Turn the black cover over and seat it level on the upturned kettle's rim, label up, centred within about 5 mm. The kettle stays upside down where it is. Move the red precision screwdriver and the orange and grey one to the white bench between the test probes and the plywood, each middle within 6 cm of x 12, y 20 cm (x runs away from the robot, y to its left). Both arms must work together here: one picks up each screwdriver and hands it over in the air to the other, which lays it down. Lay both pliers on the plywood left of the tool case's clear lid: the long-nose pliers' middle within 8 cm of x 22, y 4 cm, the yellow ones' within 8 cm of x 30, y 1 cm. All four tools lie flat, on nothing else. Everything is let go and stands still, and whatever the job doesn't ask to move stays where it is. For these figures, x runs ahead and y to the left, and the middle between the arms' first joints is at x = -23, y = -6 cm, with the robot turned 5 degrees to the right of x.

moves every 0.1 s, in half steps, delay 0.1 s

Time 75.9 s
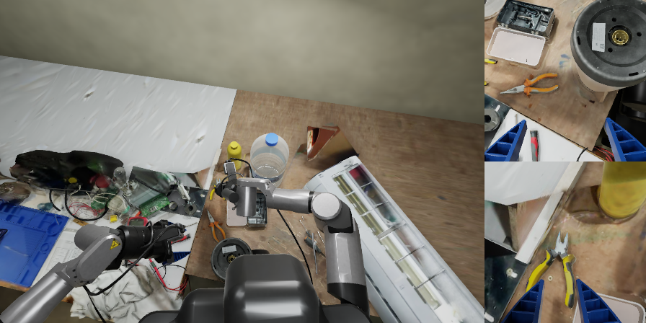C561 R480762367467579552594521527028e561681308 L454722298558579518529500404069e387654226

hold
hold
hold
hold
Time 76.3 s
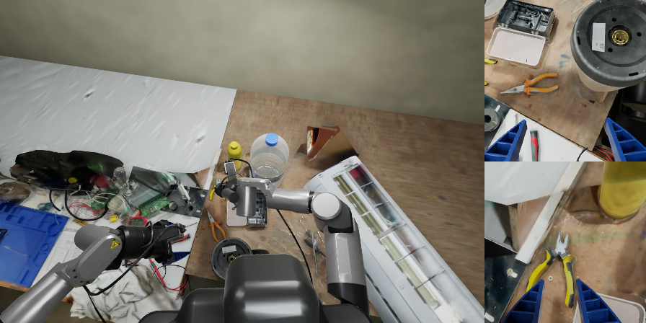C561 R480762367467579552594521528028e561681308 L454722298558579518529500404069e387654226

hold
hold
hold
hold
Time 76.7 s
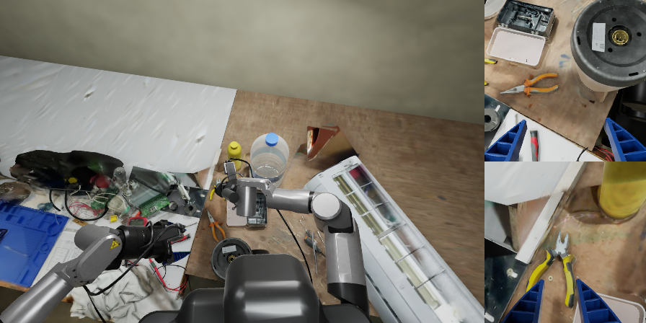C561 R480762367467579552594521528028e561681308 L454722298558579518529500404069e387654226

hold
hold
hold
hold
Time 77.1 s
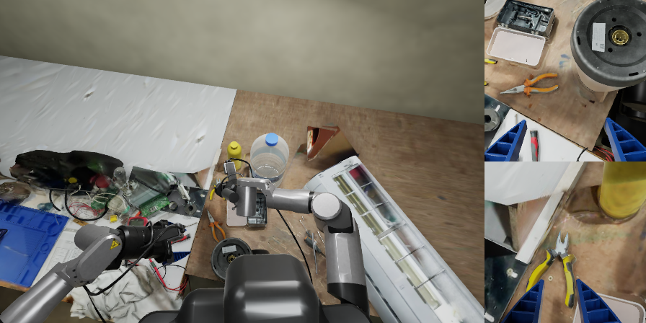C561 R480762367467579552594521528028e561681308 L454722298558579518529500404069e387654226

done
